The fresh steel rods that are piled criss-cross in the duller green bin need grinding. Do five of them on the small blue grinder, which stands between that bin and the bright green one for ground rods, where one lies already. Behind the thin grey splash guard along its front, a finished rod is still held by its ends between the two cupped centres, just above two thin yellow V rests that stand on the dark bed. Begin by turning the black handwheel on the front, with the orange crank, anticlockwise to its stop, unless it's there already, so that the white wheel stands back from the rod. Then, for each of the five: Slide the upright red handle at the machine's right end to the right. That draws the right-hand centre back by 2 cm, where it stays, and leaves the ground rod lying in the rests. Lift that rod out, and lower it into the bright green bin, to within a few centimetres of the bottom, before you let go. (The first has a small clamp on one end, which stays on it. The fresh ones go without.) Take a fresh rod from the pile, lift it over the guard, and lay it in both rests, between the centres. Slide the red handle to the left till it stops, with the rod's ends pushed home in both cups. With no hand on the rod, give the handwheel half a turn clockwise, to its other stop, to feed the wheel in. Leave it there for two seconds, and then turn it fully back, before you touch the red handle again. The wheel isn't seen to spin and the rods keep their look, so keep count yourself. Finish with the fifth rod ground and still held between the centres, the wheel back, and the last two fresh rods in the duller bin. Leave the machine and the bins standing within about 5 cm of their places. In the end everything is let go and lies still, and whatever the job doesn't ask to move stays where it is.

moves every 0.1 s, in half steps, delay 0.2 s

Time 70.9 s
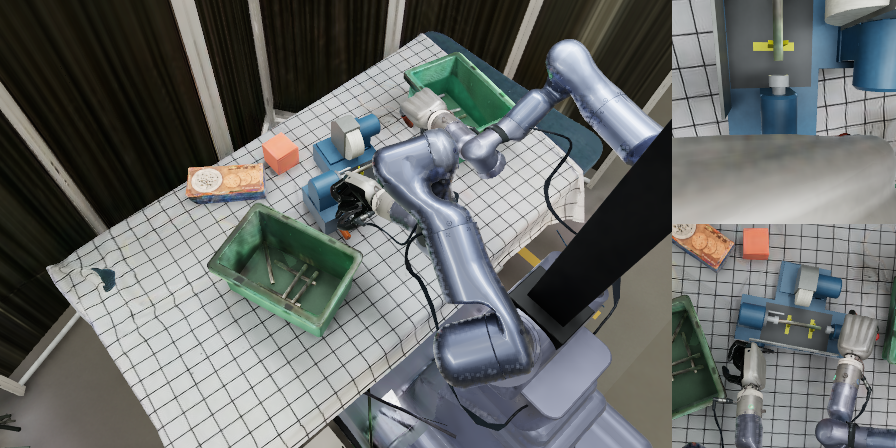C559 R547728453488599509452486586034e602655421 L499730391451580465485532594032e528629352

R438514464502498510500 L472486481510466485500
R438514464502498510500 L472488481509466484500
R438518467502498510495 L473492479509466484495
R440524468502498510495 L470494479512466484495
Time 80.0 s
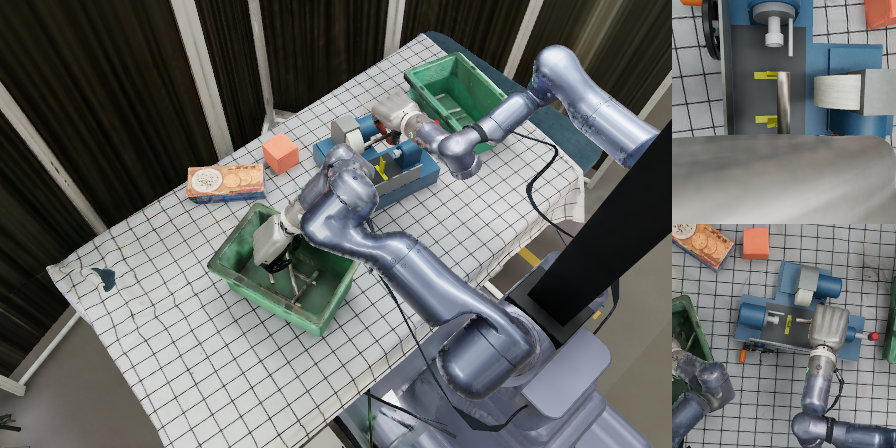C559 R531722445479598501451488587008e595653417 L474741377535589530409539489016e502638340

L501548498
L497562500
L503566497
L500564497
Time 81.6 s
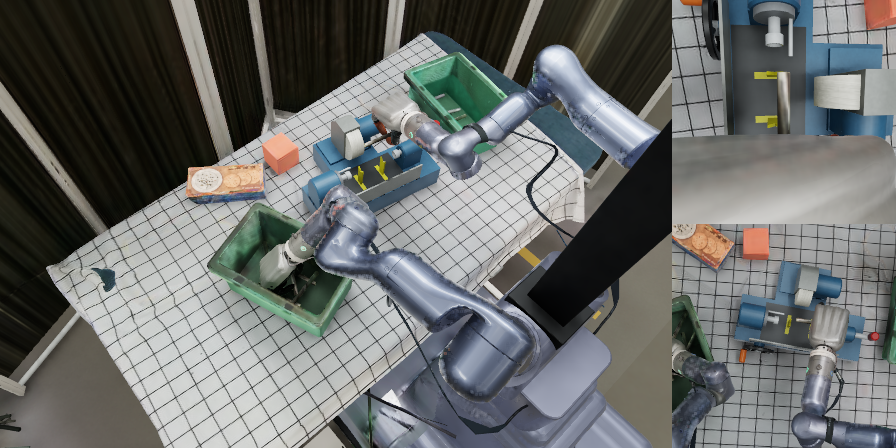C559 R531722445479598501451488587008e595653417 L474768377535589529409539489014e505661343

hold
hold
hold
L494498500
L487494499
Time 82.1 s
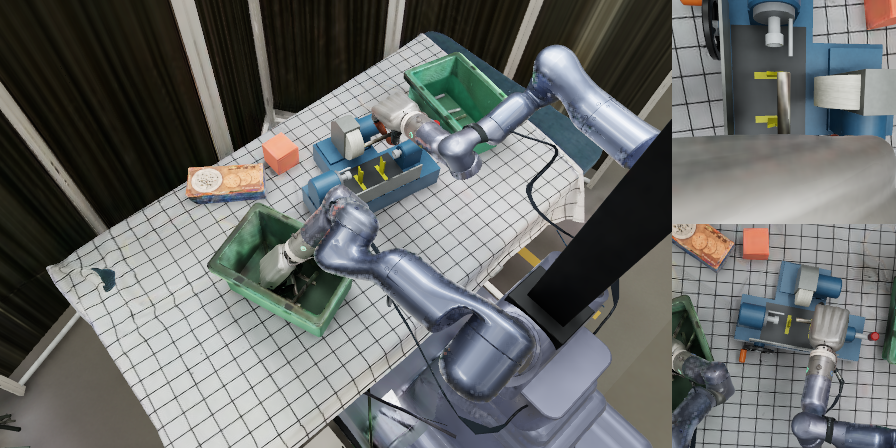C559 R531722445479598501451488587008e595653417 L473768377535589529409539489009e505661343

L489478498493504499497
L490462496484506500497
L490458502487504499497
L493466502490502499497
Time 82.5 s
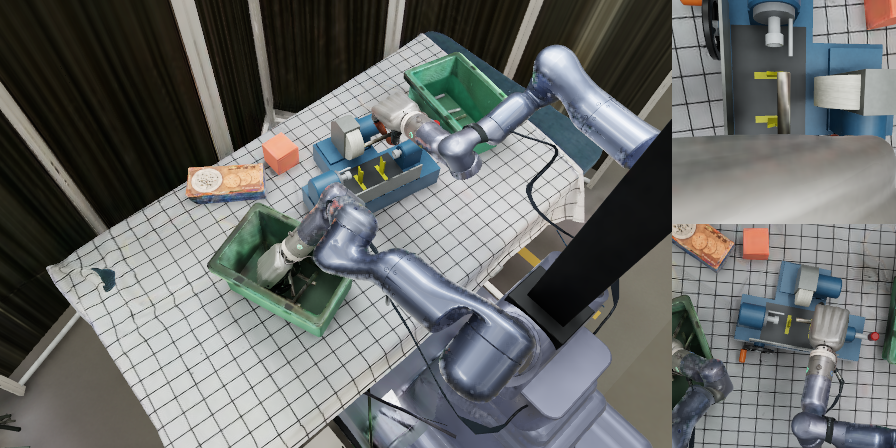C559 R531722445479598501451488587008e595653417 L472766376537590523409540490009e505661343

L496480502
L497492503
L502498501
hold
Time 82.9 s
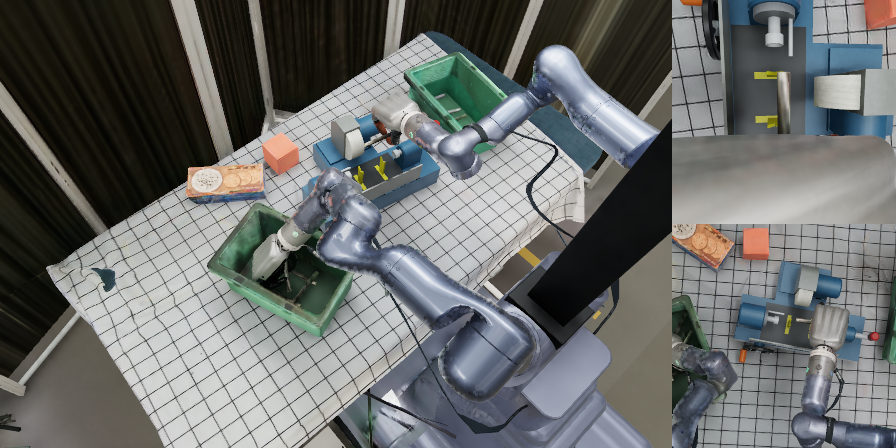C559 R531722445479598501451488587008e595653417 L471761376538591517409540489009e506658344

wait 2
L498490499500506503497
L497484497502512504497
L491470495500522506497
L491460492501530508497
L490452494502534510497
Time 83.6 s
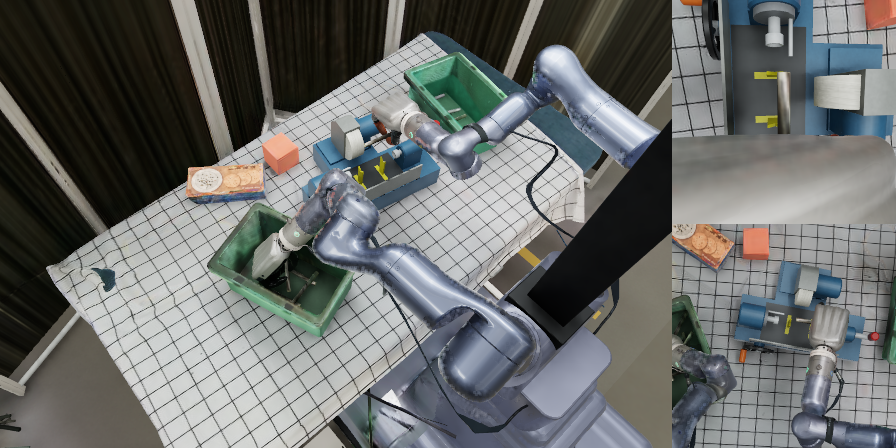C559 R531722445479598501451488587008e595653417 L471758375537592515407538497009e504653343

L491450492501538508497
L489450491501538508497
L489450491501538508497
L491450492499538510497
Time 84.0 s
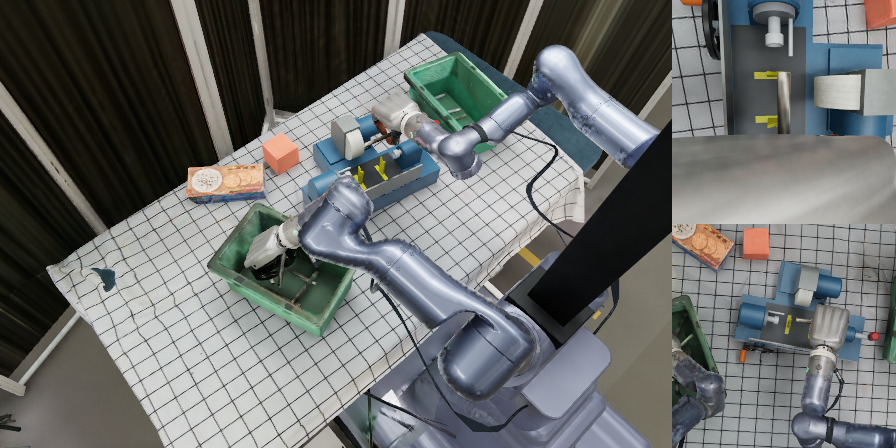C559 R531722445479598501451488587008e595653417 L469748374534594507408532521009e500641338

L492450493501538511497
L494450495502536510497e483456456
L492450493501536508497e483458450
L492452493501534508497
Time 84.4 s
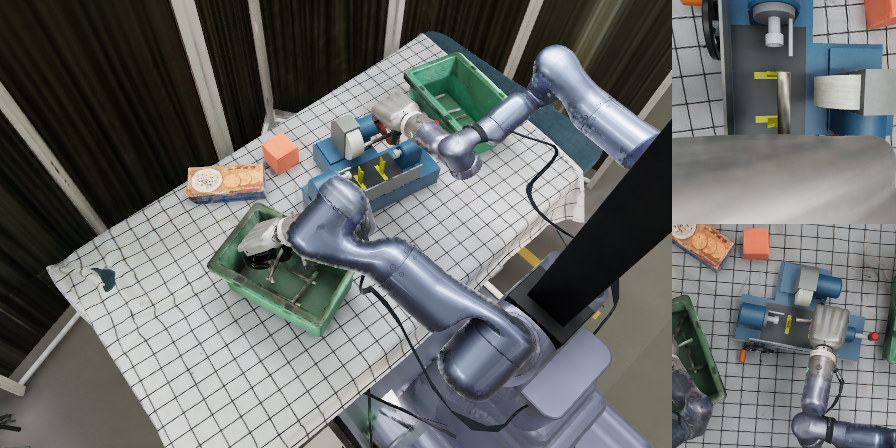C559 R531722445479598501451488587008e595653417 L468738373528596499415525546009e498630331

L494456495501534508497
L495468493500524506497
L497478495500516503497
L498490496500508503497
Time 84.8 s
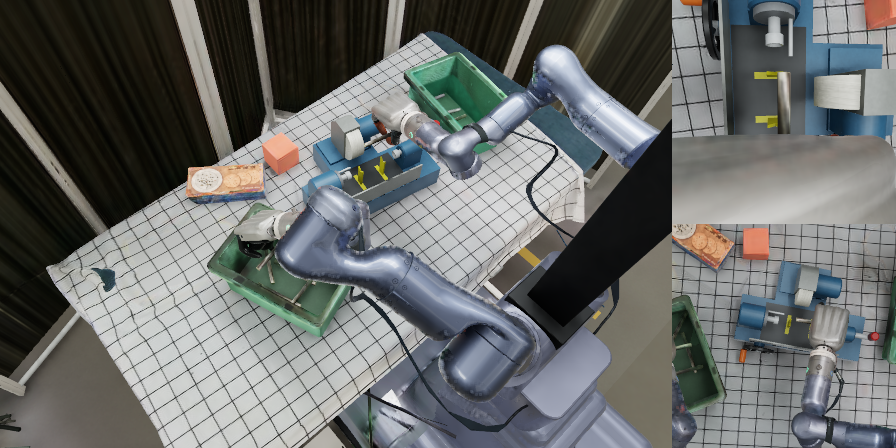C559 R531722445479598501451488587008e595653417 L467729372521597494426520564009e496623323

L497498497
hold
hold
hold
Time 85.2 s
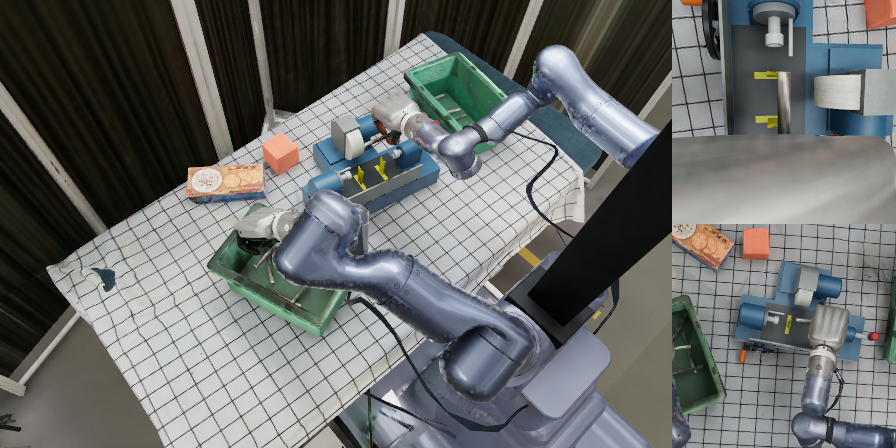C559 R531722445479598501451488587008e596653418 L467727372520598493428519567009e496622321

hold
R509498514 L506500508
R520496526 L514500518
R533492545 L528498532503502503497
R540492554498500499497 L534498540503504505497
R542490553 L534500537502504504497
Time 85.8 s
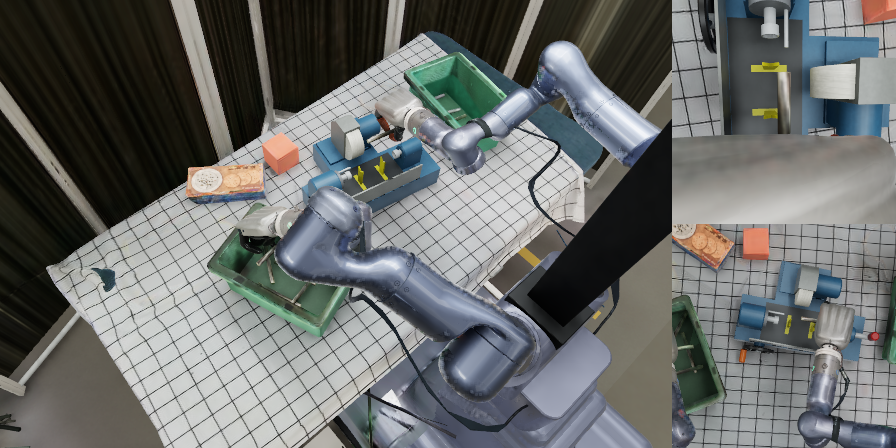C559 R534721450479598501451489587008e600651420 L469728375519598494428518567009e497623324

R540492551497500497497 L534498540505502504497
R540492554 L537498546503502505497
R545492558 L543498551503504505497
R528496535 L528498532
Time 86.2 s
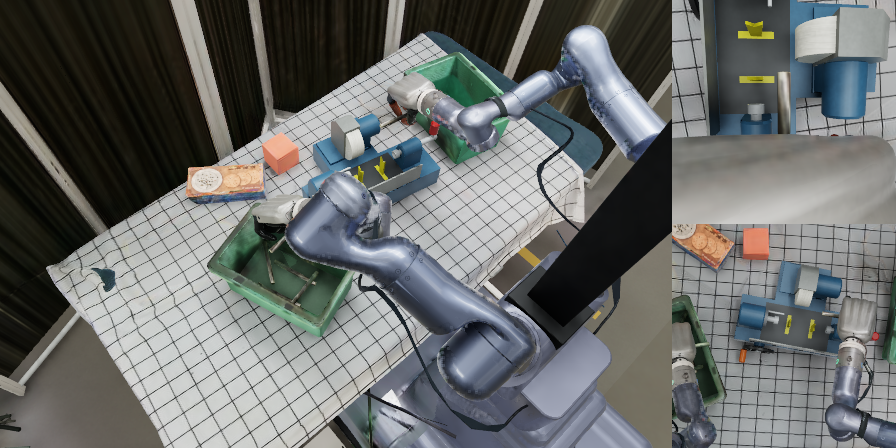C559 R541719459480598500451490587008e609648424 L475728382516599495429515568009e500625330

R529496536498500499497 L526498531503504503497
R535498544496498499497 L531498541503504505497
R549496559 L543498551506506505497
R529498536 L526498531505504504497
